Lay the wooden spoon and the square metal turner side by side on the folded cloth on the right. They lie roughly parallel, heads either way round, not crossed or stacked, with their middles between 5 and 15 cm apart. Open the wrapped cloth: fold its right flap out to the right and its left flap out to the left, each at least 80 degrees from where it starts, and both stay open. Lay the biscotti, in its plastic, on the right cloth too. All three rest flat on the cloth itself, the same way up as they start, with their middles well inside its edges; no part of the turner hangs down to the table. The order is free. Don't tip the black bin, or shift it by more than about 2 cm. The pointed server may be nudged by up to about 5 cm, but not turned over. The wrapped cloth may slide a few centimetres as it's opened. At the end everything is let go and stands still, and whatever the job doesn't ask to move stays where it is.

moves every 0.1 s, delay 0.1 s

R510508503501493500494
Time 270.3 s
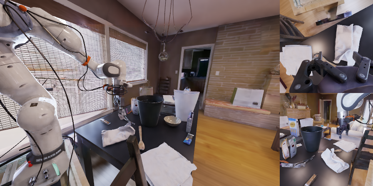C512 R462573405496598482449513585089e382462344

R520515505502486501494
R540531510505472502481
R557544513507462502486
R569553516507454503474
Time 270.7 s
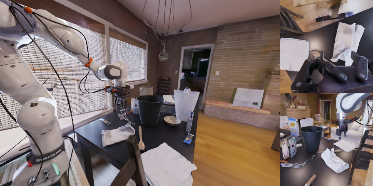C512 R469579407498599487431509572071e388462348

R576558519507450503484
R577558521507449502473
R575557523507449502481
R565555523507456503481
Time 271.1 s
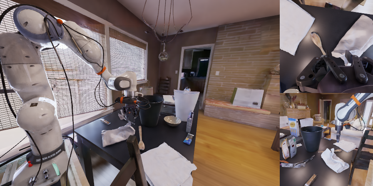C512 R489596410501600494404503529043e405465359

R557553521506462503491
R545553516504475501492
R534553513503486500500
R522547511502494500500
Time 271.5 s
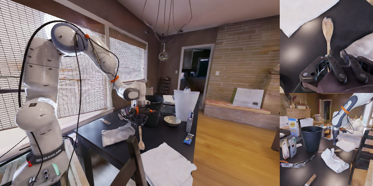C512 R500610413500600498400500501033e420471368

R514541510502497500500
R511528509503498500500
R510519508503499499500
R509509507503499499500
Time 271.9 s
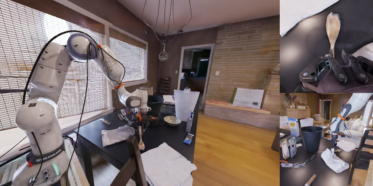C512 R503623414499600498400499497033e429477374

R509503507
R508499507
R508498507
R507499506
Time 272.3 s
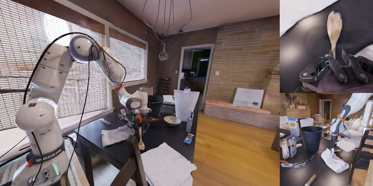C512 R503624414499600498400499497033e430478375

R507499506
R506500504
R504500503
R502501502
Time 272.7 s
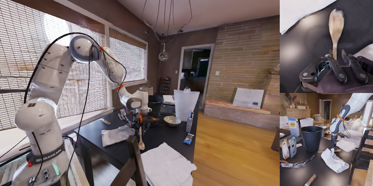C512 R505624415500600500400500497033e430478375

hold
hold
hold
hold
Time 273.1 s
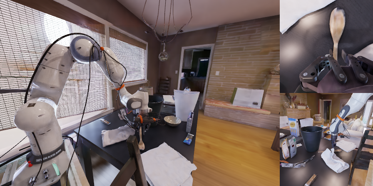C512 R505624416500600500400500496033e431478375

hold
R499508500
R498517500
R498523500
R497526500
R498522500
R499516500
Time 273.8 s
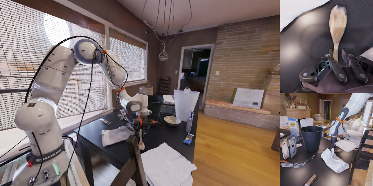C512 R504631416500600500400500496033e434481377

R501511500
R501508501
R501507501
R501508501
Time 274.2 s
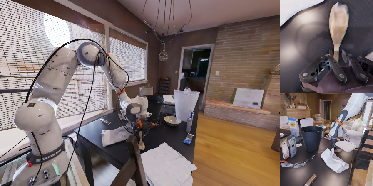C512 R504634416500600500400500496033e436483378

R501506500
R501504500
hold
hold
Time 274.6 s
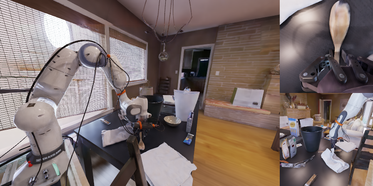C512 R504636416500600500400500497033e437484379

hold
R500500500500500500467
R500500500500500500467
R500500500500500500469
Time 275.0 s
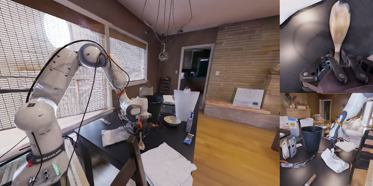C512 R504636416500600500400500497023e437484379

R499500500500500500477
R499500500500500500478
R499500500500500500478
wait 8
R502490497
R504479494
R513467482500504500490
R520456469500508501490
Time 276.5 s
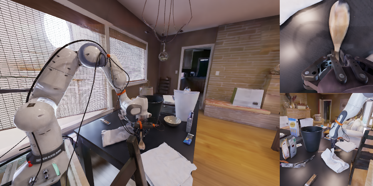C512 R506634416501600501400501497022e436483377

R528451451499514502490
R533450438499518502490
R534461429499526502490
R533473425499532502490
